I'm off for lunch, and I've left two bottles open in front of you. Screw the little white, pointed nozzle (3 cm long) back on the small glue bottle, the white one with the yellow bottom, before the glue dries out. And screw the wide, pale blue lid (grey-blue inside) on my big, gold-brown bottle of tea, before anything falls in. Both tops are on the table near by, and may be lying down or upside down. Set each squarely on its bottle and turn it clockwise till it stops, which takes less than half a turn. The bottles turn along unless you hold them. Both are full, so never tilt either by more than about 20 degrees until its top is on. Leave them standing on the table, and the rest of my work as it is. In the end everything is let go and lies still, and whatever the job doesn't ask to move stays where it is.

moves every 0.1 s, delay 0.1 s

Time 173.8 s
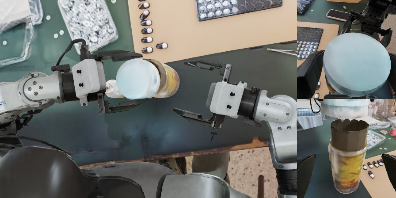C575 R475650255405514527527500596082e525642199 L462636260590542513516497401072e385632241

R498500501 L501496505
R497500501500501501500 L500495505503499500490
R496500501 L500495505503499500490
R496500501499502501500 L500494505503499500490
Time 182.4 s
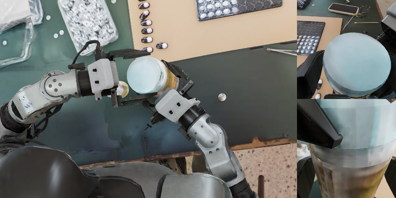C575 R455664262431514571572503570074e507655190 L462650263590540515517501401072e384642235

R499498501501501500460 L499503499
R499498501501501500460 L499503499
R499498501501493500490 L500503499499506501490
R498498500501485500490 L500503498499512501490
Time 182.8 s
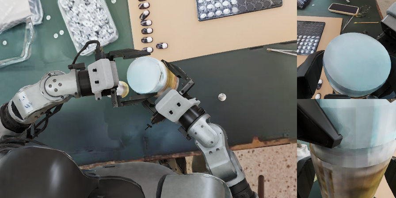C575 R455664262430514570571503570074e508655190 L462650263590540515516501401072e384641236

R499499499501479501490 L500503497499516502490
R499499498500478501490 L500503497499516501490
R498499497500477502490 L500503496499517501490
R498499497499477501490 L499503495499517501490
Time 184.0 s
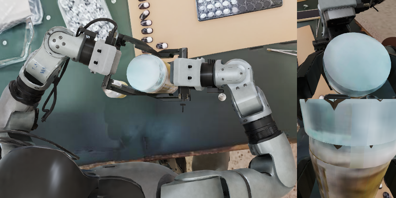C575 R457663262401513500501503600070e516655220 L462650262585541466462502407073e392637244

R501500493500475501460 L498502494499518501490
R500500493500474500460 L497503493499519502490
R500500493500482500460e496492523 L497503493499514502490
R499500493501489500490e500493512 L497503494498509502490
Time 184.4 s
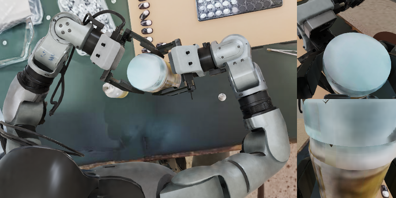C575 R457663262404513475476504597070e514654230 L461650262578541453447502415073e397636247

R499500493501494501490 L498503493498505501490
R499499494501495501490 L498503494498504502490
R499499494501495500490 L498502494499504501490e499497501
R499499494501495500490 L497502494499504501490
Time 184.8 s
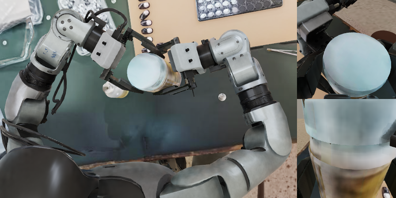C575 R458663262405512473473504596070e514653232 L461650262577541450445503417073e399636248

R499499494501496500490 L498502494498504501490
R499499495501496500490 L498502494498503501490
R499499495501496500490 L498502494498503502490
R499500494501495500490 L498502495498503501490
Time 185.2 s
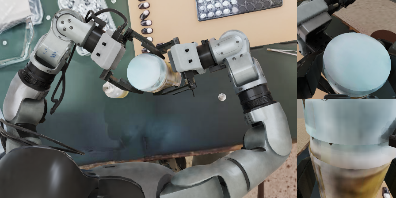C575 R458663262405512472473503596070e514653232 L461650262576541450444503417073e398635248

R499500494501495500490 L498502495498503501490
R499500494501496500490 L498502495498503501490
R499500494500496500490 L498502495498503502490
R499500494501496500514 L498502495498503502490
R499500494500496500512 L498502495498503501490
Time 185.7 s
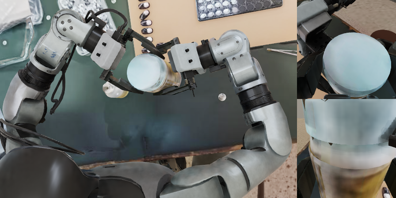C575 R458663262405512472472503596071e514653232 L461650262576541450444503417073e398635248

R499499495500496500510 L498502495498503501490
L498502495498502501490
L498502495498502501490
L498502495497502501490
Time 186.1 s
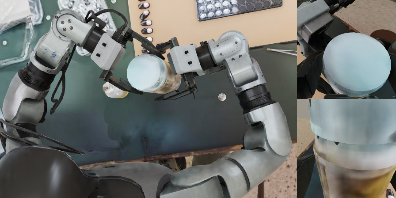C575 R458664260406512469470504595081e514653232 L461650262576541450443503418073e398635248

L498502496497502501490
R505497502502502497500 L498502496497502501490
R511497503502506494500 L498502496497502502490
R515495504503509492500 L498502496497502502490
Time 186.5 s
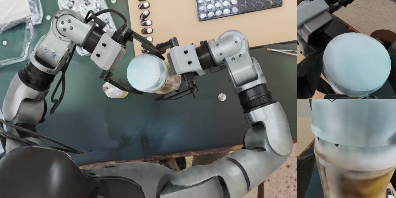C575 R458663260406514470471504595081e515652232 L461650262576541450443504418073e398635248

R510495503502506495500e517483496 L498502496497502502490
R510495504502506495500e517481497 L498502496498502501490
R512495504502507495500 L498502496498502501490e497491501
R514494504503509494500 L498502496498502501490e497489501
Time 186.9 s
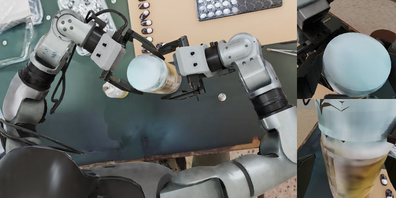C575 R463662261405523479479504598082e521647230 L461650261576541449443503418073e398635248

R510494504502506496500 L498503496497501502490
R511498504504503493500 L498502497497501501514
R513501504505502490500 L498502496497502501511
R513503503505502491500 L498502496498502501509
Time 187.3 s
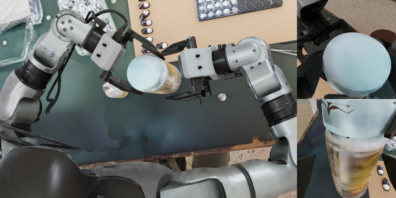C575 R466662261406531484484503599082e525642228 L461651261575541448443501418077e397632249

R513505502505500490500e508483500 L501497499
R514506503506499488500e507481502 L501496499
R513506501506498489500 L501496499e499491502
R510504501505498491500 L497492501501497499500e492488499
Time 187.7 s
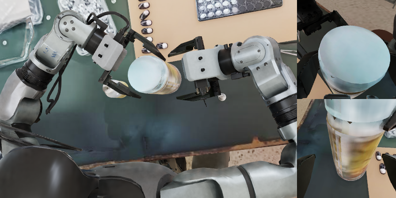C575 R471663261411544485483500599082e528637227 L460653261574542448443499418081e397632248

R511505501506498490500 L493488503500493499500
R513506501506498489500 L491485504500490498500
R510505501505498492500 L496485502500493497500
R509504501505498492500 L496483503501492497500
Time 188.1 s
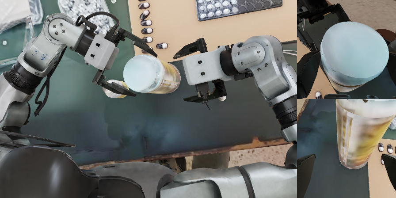C575 R474665261417554484480498598082e529633227 L457652262578544455451498413082e392629246

R509504499505497491500e503484501 L495482504501491496500
R511505498505496489500e504481501 L492480505501489497500
R508504499504497492500 L496483503501492496500
R508505498505496491500 L494488501501494495500
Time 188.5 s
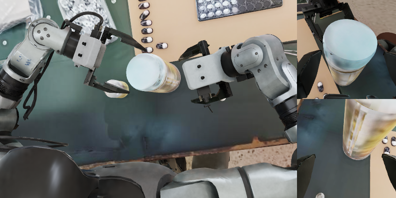C575 R477667260424563483475496597082e530629228 L453649264583544466463497407082e387627243

R511507498507495487500 L492492501501494493500
R510506499506496489500 L494493501502495493500
R508505499504498492460 L495494499503497493500
R507505500503498493460 L494496498503497492500
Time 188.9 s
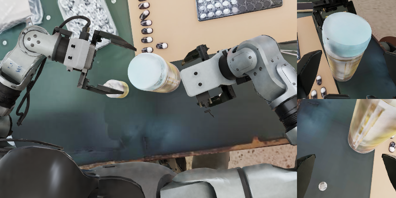C575 R480668258433572482468494595075e530626228 L450649264587541472470497405082e383628239

R508504500504498492462 L491498498502495491500
R508504500504498492481 L492497498502495491500
R509504500504498492492 L491496499503495491500
R508504501504498493500 L491496499503495491500
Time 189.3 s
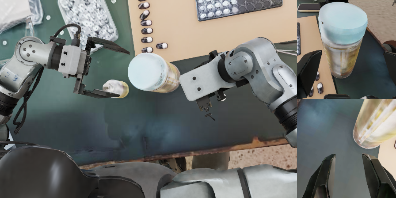C575 R481669257439577481464494593031e530624228 L446653263591536477477498403082e379631234

R508504501504498493500 L491497498503495491500
R508504500504498493500 L491497498504495491500
R509505500504498492500 L490497498504495492500
R509505500504498492500 L490497499504494492500
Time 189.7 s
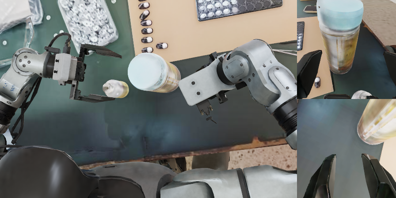C575 R483671256446582482460494591030e530622228 L441656261594530484483499401082e376633229

R507503502503499494500 L494495500503496493500
R507503501503498494500 L494495500503496493500
R508504501503498494500 L492496499503495493500
R509504500503497493500 L489499499503493493500
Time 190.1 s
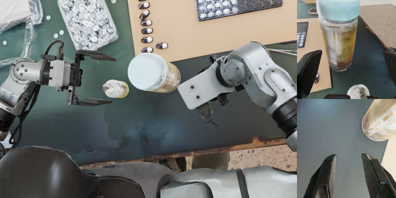C575 R485672255452586482456494590030e530620228 L438658260596525489489500401082e374634224

R509504500504498492500 L489498499503493492500
R509504500504498492500e499490501 L489497499504493492500
R506503501503499494500 L493495501504495494500
R506504502503498495500 L492495502504494495500
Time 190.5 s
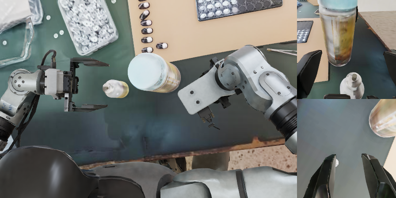C575 R487673254459590483452495588030e530618228 L434660258598520497497500400082e373635219

R507504501503498494500 L491497501503493495500
R509505500504497493500 L488500499502492494500
R509504500504497492500 L488499499503492493500
R509505501504497492500 L487499500503492494500
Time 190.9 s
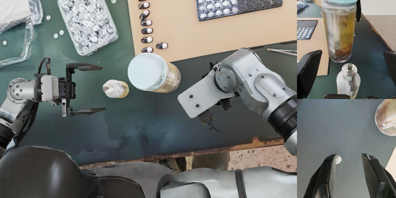C575 R488674253465592483449496586030e530617228 L431663257599516504504499400082e372635216

R509505501504497492500 L487499500504491495500
R510506500504497492500 L488499500504491495500
R510505500504498493500 L489499500503491495500
R509505501503498493500 L489499501503492495500
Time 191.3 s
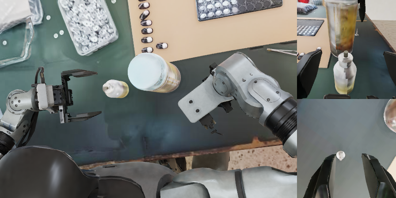C575 R490675252473595485445497583030e530617228 L427665255598512513513499401082e371635212

R509505501503498494500 L490499501503492496500
R508505501503498494500 L491500501503493496500
R507503501502499496500 L494498502502495497500
R506504502502499496500 L495499503502495497489
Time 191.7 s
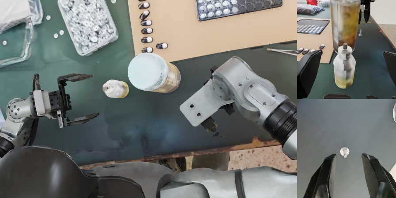C575 R492676251479597486442499581030e530616228 L424666254598509520520500402082e371636209

R506506502503499496500 L496500502502495497489
R507507501503498495500 L496501501502495497493
R507507501503499496500 L496501501502495498500
R506506501502499496500 L497501501501495498500
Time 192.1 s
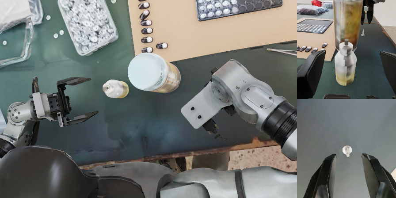C575 R493678251483598488440500580030e530617228 L423668254597507524524500403072e371637208

R505506501502499497500 L497501501501496498500
R505505501502499497500 L498501501501497498500
R505504502502499497500 L498500501502497498500
R504503502 L499500502501497498500
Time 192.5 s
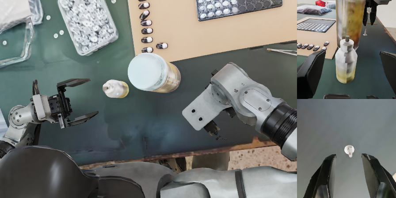C575 R494680251486598489438500579030e530617228 L422669254596506528528499404072e371638207

R503502502 L500501502501497498500
R504501502 L501502502
R504501502 L501502501
R504501503 L501502501502498499500
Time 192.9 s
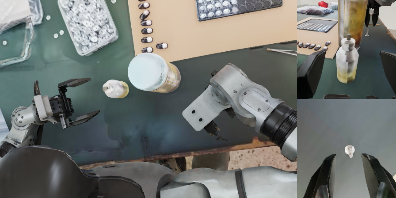C575 R494680250486598489438500578030e530618228 L422670254595504530530498405072e372639207

R503500503 L502502501
R503500503 L502502501501498499500
R503501503 L502502501
R503501503 L501502501
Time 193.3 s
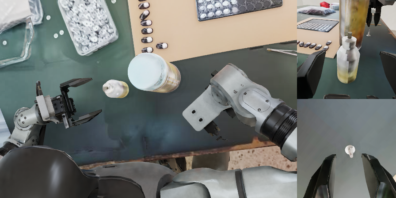C575 R494680250486598489438500578030e530618228 L423671254595504532532499405072e372640207

R503501503
R503500503
R503500503
R503500503
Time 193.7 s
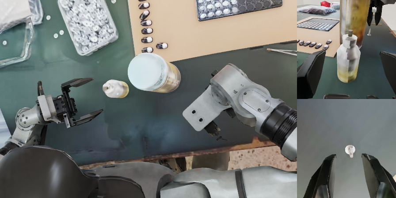C575 R494680250486598489438500578030e530618228 L423672254595504532532498405072e372641207

R503500503
R503500502
R502500502
R502500502
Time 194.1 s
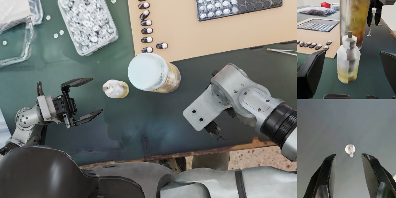C575 R494680251487599489438500579030e530618228 L423671254595503532532499405072e372641207

R502500502
R502500502
R502500502
R502500502
R502500502
R502500502
R502505504501502499500
R502510505501503499500
R503514506500505499500
R504515505500505499500
R504514504500504499500
